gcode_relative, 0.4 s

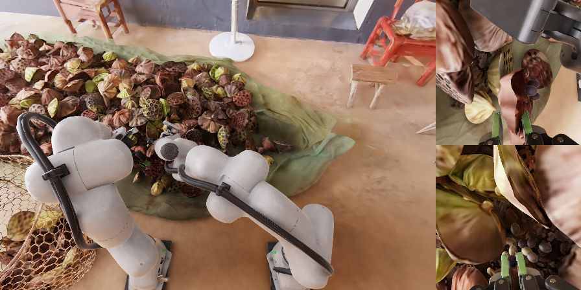R 521 324 128, 58 38 -73, -7 -86 -50, 11. L 376 353 165, -15 -66 -74, -17 -72 68, 24. Camera -144 -5 1153, 54 1 -84, 2 -100 -1

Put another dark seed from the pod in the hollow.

T1 G91 G1 X10.6 Y3.3 Z-11.4 A0.0 B0.0 C0.0 S0.0
T2 G91 G1 X0.0 Y0.0 Z0.0 A0.0 B0.0 C0.0 S0.0
